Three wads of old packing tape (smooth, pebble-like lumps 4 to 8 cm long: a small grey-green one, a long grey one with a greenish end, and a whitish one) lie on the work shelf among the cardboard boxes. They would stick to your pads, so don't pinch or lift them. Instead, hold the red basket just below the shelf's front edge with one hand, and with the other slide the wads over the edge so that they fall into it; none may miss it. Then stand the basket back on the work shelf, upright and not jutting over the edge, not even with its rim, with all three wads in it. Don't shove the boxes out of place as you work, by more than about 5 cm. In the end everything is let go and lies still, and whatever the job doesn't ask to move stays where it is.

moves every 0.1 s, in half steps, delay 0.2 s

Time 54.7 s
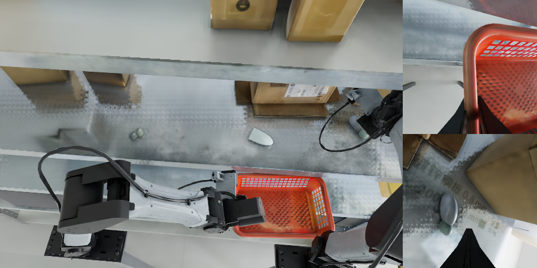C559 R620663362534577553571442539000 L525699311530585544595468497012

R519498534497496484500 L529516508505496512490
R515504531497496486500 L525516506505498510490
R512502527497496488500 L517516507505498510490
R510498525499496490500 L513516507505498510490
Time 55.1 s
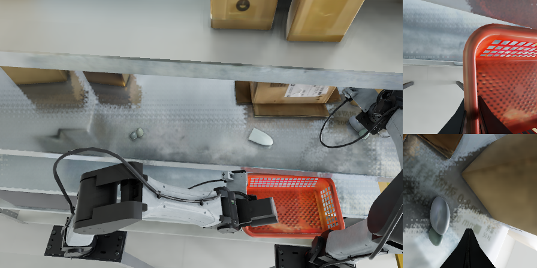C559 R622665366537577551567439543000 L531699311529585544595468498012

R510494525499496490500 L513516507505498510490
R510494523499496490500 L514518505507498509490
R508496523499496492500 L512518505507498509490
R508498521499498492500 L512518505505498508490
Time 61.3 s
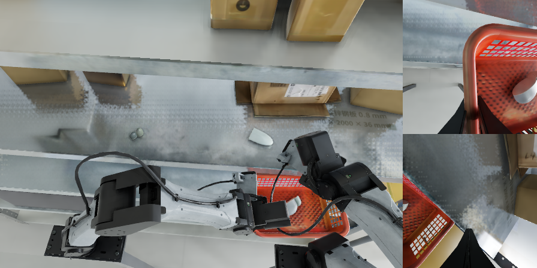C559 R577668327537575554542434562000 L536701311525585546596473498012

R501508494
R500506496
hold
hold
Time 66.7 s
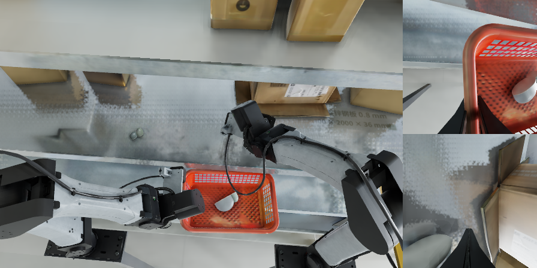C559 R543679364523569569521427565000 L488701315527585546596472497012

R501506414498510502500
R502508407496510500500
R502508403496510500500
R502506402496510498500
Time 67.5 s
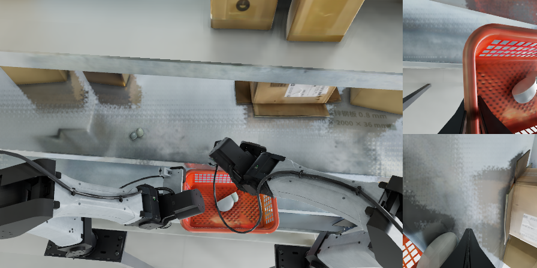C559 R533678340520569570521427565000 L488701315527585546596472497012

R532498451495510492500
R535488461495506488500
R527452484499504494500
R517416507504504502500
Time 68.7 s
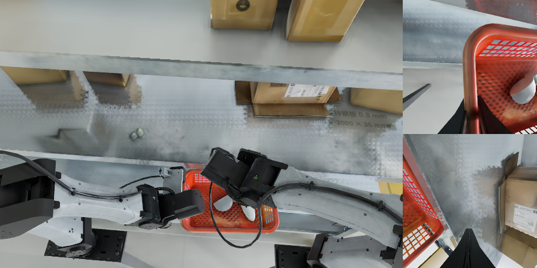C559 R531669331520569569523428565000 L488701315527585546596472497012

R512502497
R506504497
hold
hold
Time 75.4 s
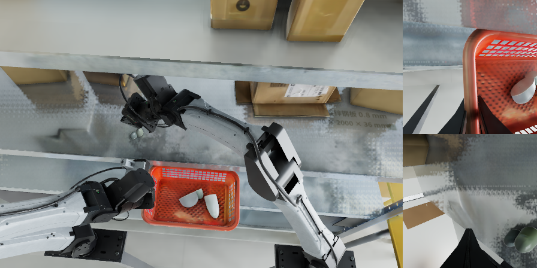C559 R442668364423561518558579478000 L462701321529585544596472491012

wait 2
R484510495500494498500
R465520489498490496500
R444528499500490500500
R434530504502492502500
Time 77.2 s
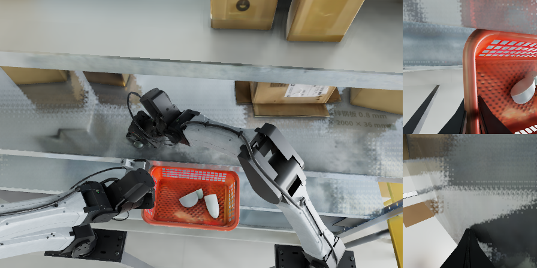C559 R445682358423561517557579478000 L462701321529585544596472491012

R588468492504528504500
R588470492504530504500
R562470501504524504500
R562472497504524502500
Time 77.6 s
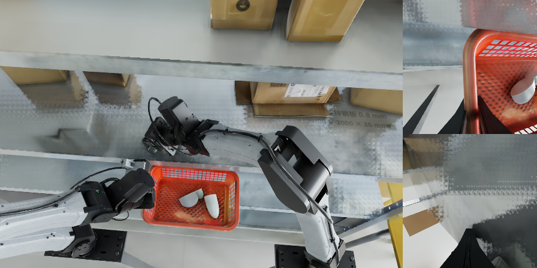C559 R458681353425562524555578472000 L462701321529585544596472491012

R568474492504526502500
R560474493504522502500
R563476489504524502500
R567478484504526502500
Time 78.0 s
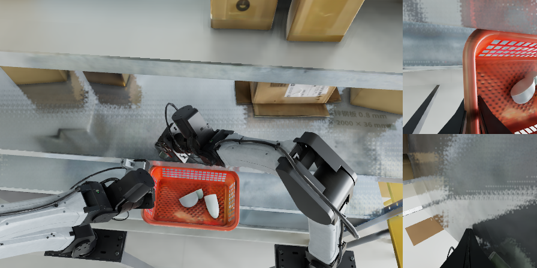C559 R467681349428562531552578466000 L462701321529585544596472491012

R557478487504522502500
R561480481502524500500
R562482477502526502500
R554482479502522502500
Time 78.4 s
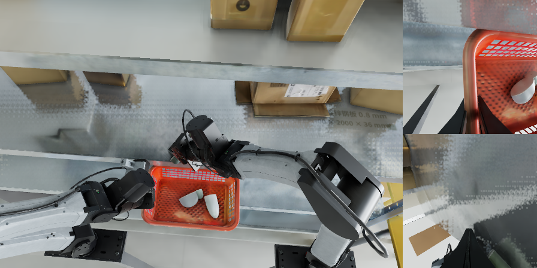C559 R477681346432562538549578461000 L462701321529585544596472491012

R556484471502522500500
R555482467504524502500
R546480472504520502500
R546480470502522502500
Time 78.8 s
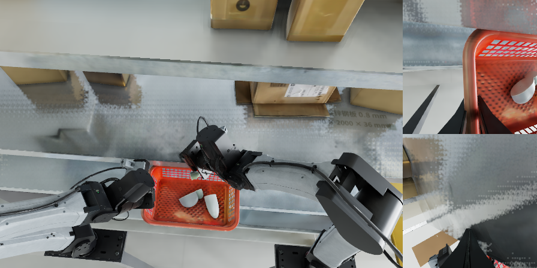C559 R486682341436563544546577456000 L462701321529585544596472491012

R540480474502522502500
R544482470502520502500
R534482481504516502500
R527480488504514502500
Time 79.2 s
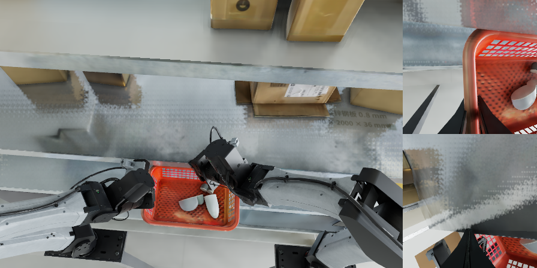C559 R492682334440563549542577452000 L462701321529585544596472491012

R523482488504512502500
R523480484504510502500
R521480486504510502500
R519482488504510502500
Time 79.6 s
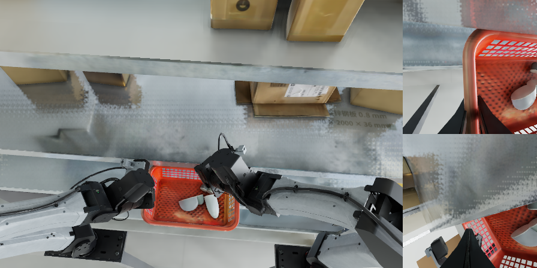C559 R496682331443564552540577450000 L462701321529585544596472491012

R517482488504510502500
R519484488502508502500
R519482490502508502500
R516484495504508502500
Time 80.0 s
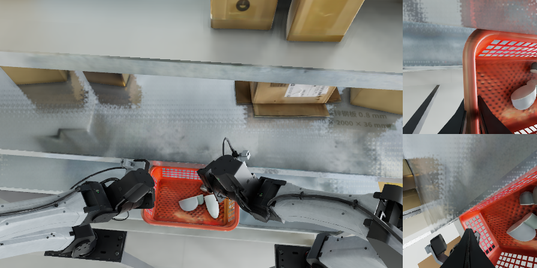C559 R498681328444563554538577449000 L462701321529585544596472491012

R512484497504506502500
R508486501
R506484503
R506482503
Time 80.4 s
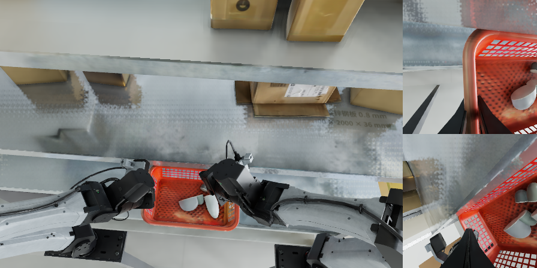C559 R499681326445563555537577448000 L462701321529585544596472491012

R506482503
R504486502
R504492502
hold
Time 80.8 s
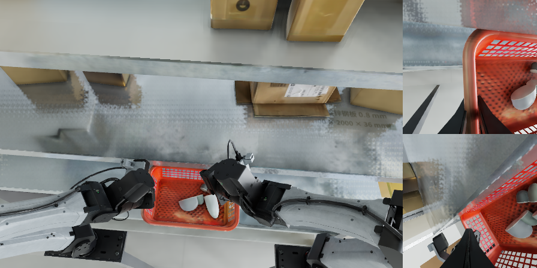C559 R499679327445562556536578449000 L462701321529585544596472491012

hold
hold
hold
hold
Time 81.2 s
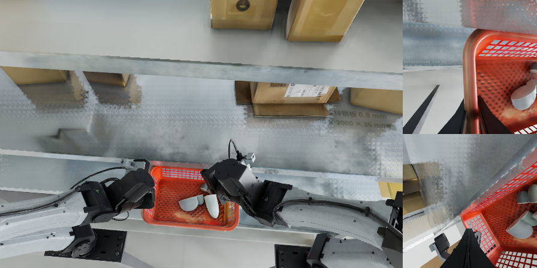C559 R500679327446562557536578449000 L462701321529585544596472491012

R523490484492504495500 L501504486500492500490
R548482470485508491500 L502506472498486500490
R551480467483510489500 L499506470498484500490
R557472467487510493500 L491504471497486506490
R559470465490508495500 L487500471497492510490
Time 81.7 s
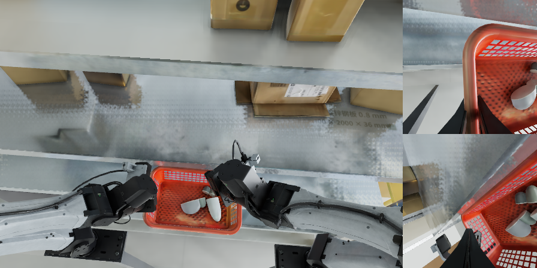C559 R504677324447564556536576446000 L464701317530585544595471490012

R554466469492508499500 L488498473497496512490
R563466483494510499500 L480484482497498512490
R574478494496512496500 L473472490497498514490
R574480502495512494500 L473464494499498514490
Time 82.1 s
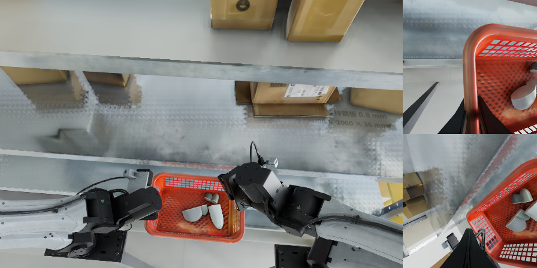C559 R512670319449565556532575443000 L465700312528586543596473491012

R579480507498512496500 L474456496499500512490
R579488507495510494500 L471456494499498514490
R577488509495510494500 L469454495497498514490
R577486503497510494500 L472446496499498512490
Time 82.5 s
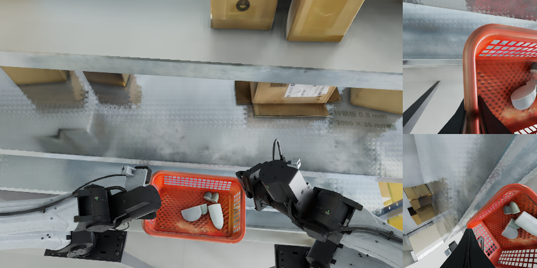C559 R524664320453564561526576440000 L464692312528586543596474491012

R576482499497510494500 L474440496499498512490
R576476497499510494500 L474436496499498512490
R576470497501512494500 L480432498499500510490
R574466498501512494500 L484432497499500508490
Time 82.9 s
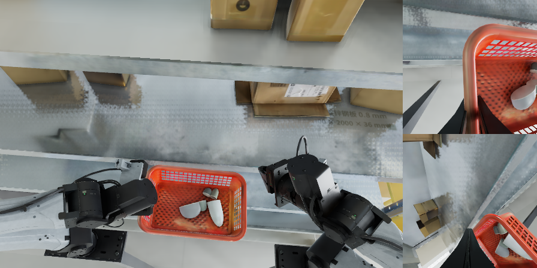C559 R539662322462564567519576438000 L464681311528586543596474491012

R564468496502510496500 L484440497499502506490
R564468498502512496500 L492448503500506504490
R566468496504512496500 L499458506500510504490
R552470498504510496500 L503470508498512504490
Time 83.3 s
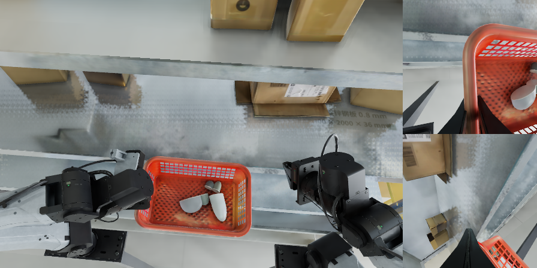C559 R553657323472562573511577438000 L465668312530585543595472490012

R524474498 L505480532498510502490
R498482498504492498500 L507486556500510502490
R492484501504490500500 L509492553500510500490
R492484503504492500500 L513490561502512496490
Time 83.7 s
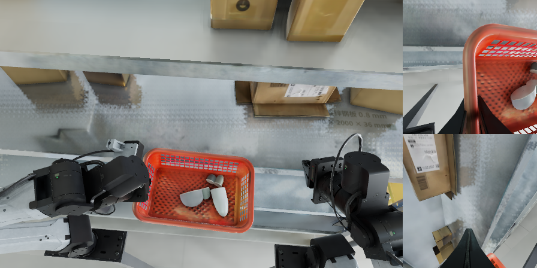C559 R562655323481562576506578437000 L465662316531584544595471488012

R492484503504494500500 L516494567502512496490
R494484503504494500500 L511494577502508496490
R496484502 L511492581503508494490
R496484504 L511492583503510494490
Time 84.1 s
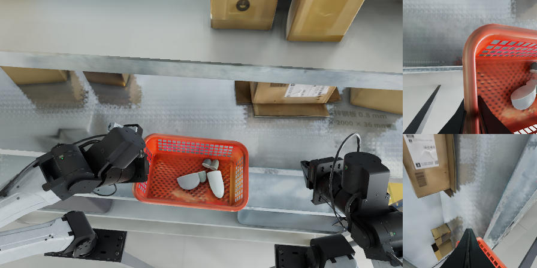C559 R562655322480562576507578438000 L463662327528585545596473491012

R496488502 L507494586503508494490
R498496502 L508494588501510494490
L506496588501510494490
L505496586503510494490
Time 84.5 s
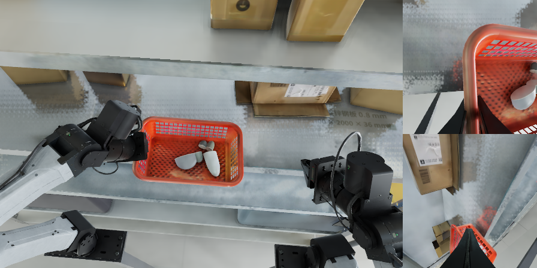C559 R561653322478561576508579439000 L461663340526585545596474493012

L503498586503510494490
L502498588503510494490
L500498588503510492490
L501500584503510492490
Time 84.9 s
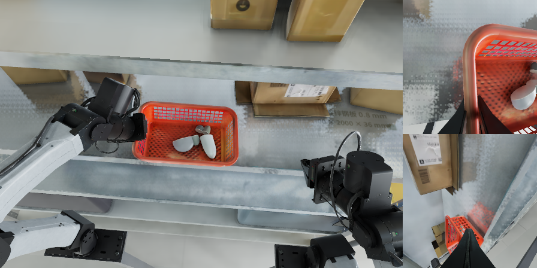C559 R561653323478561576509579439000 L459663354525586545597475494012

L504502572503510492490
L507502562503510492490
L510500545503510492490
L509506535501508492490
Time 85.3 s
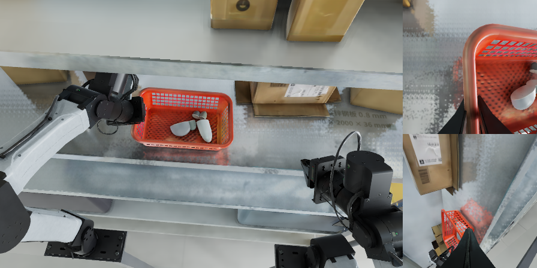C559 R561653323478561576509579439000 L456664366525585545597475494012

L511512529501508492490
L510516523501506492490
L510518517499506494490
L507520513499504494490
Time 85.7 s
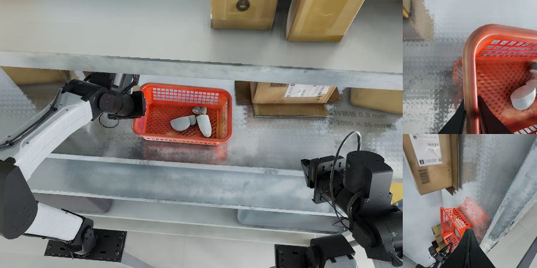C559 R561653323478561576509579439000 L457666371526585546596474492012

L505526508498504496490
L503530506496502496490
L500536502494502497490
L500536498494502499490
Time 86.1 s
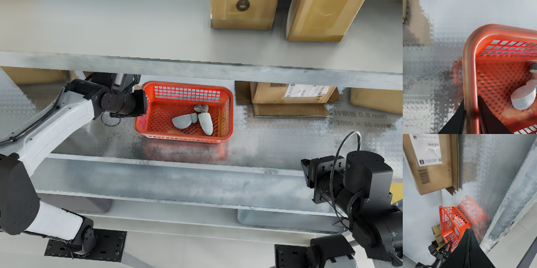C559 R561653323478561576509579439000 L457666373528584547596473491012

L498534496494502499490
L495532494492502499490
L495532494492502501490
L495532492492502501490
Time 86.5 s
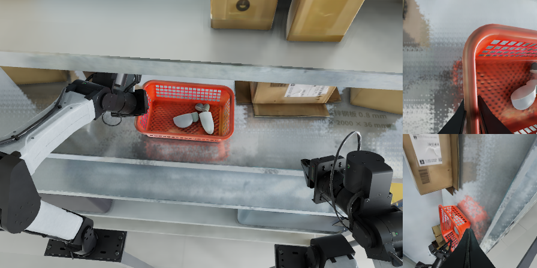C559 R561653323478561576509579439000 L458666374529583548596472491012

L495532492492502501490
L493530493492502501490
L495524492492502503490
L495518492494502505490
